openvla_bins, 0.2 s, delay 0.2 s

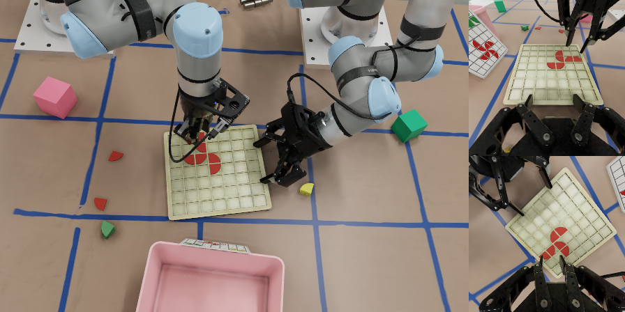R -76 -48 905, -7 49 87, -56 70 -44, 40. L 53 18 926, -75 41 53, -13 -87 48, 89. Camera 817, 7 -50 -87

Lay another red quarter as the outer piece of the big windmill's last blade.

113 133 127 130 116 108 113 128 128 128 128 128 128 255
